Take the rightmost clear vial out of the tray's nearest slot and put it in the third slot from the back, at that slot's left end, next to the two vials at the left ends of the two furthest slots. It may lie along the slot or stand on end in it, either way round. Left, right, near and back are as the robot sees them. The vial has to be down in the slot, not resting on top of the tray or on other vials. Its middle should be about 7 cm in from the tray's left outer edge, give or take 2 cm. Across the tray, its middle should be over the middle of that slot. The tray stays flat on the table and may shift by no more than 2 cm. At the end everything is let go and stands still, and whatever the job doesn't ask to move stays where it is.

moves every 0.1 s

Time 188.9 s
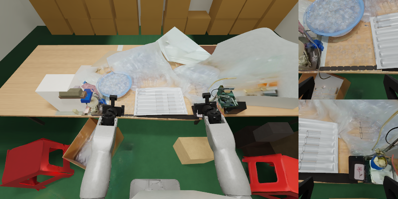C556 R591679364511559580598482499089e582650212 L442682360491563577599514500089e453650209 E500555

B519508501
B519508501
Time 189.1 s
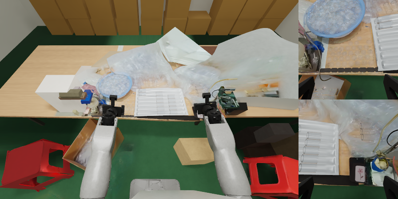C556 R591679364511559580598482499089e582650212 L442682360491563577599514500089e453650209 E500555

B519509501
B519509501
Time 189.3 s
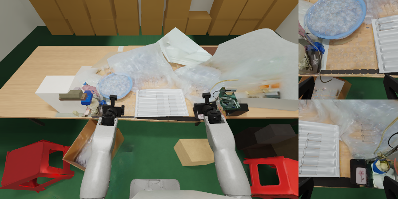C556 R591679364511559580598482499089e582650212 L442682360491563577599514500089e453650209 E500555

B519509500
B519509500
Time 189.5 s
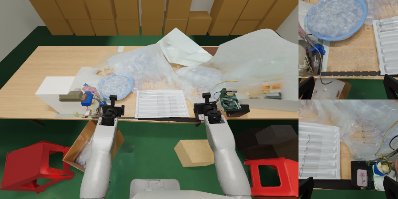C556 R591679364511559580598482499089e582650212 L442682360491563577599514500089e453650209 E500555

B519508501
B519508501
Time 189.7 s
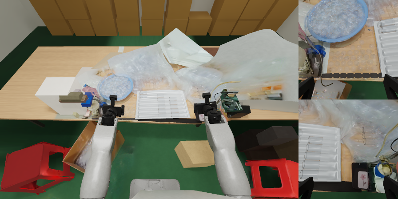C556 R591679364511559580598482499089e582650212 L442682360491563577599514500089e453650209 E500555

B519508501
B519509501
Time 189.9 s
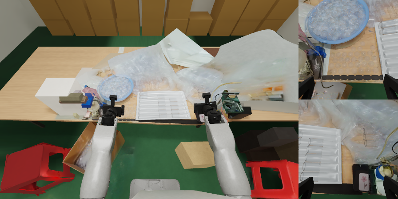C556 R591679364511559580598482499089e582650212 L442682360491563577599514500089e453650209 E500555

B519509501
B519509501
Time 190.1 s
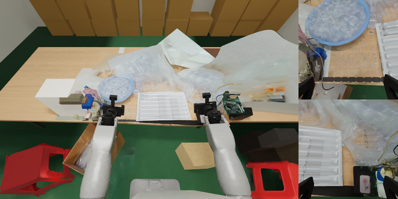C556 R591679364511559580598482499089e582650212 L442682360491563577599514500089e453650209 E500555

B519509501
B519508501
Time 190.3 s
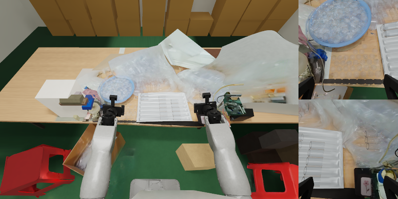C556 R591679364511559580598482499089e582650212 L442682360491563577599514500089e453650209 E500555

B519508501
B519508501
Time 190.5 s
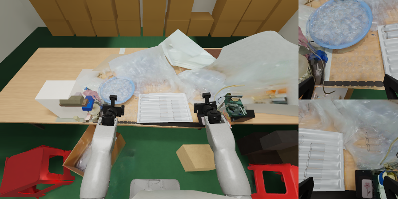C556 R591679364511559580598482499089e582650212 L442682360491563577599514500089e453650209 E500555

B519509501
B519509500
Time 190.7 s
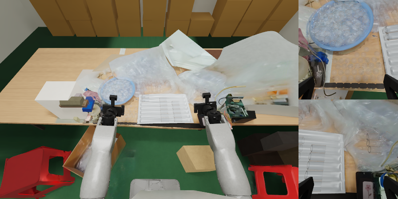C556 R591679364511559580598482499089e582650212 L442682360491563577599514500089e453650209 E500555

B519509501
B519509501
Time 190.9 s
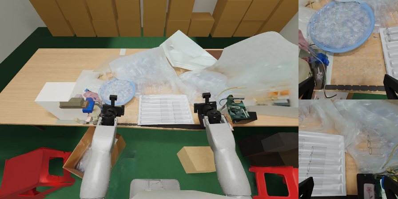C556 R591679364511559580598482499089e582650212 L442682360491563577599514500089e453650209 E500555

B519508501
B518508501
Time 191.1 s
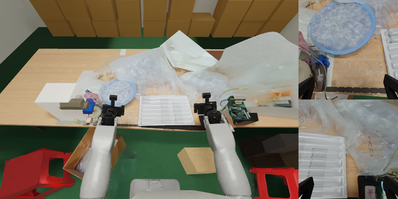C556 R591679364511559580598482499089e582650212 L442682360491563577599514500089e453650209 E500555

B518508501
B518509501
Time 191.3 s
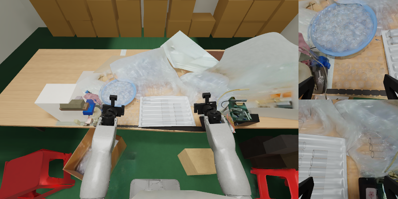C556 R591679364511559580598482499089e582650212 L442682360491563577599514500089e453650209 E500555

B519509500
B519509500
